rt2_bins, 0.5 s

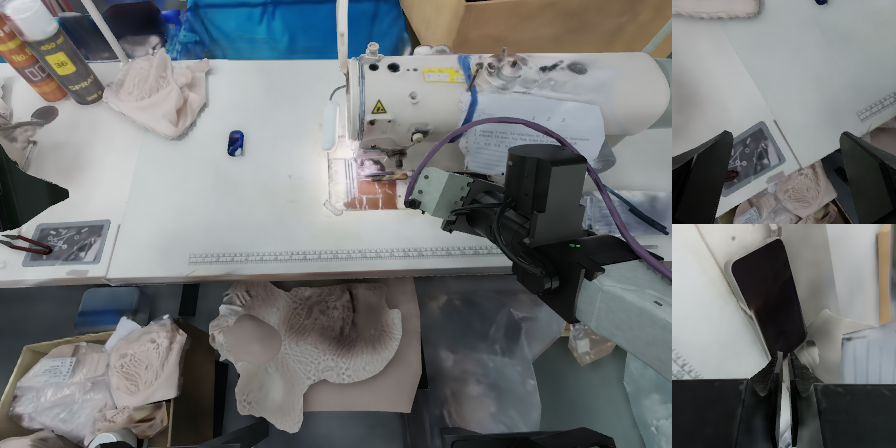R 378 -217 98, 76 16 -64, 65 -31 69, 5. L 358 388 204, 72 -39 -57, -49 -87 -1, 87. Camera 99 16 569, 44 -3 -90, -3 -100 1

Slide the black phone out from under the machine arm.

0 140 137 105 106 114 162 253 128 128 128 127 128 129 0
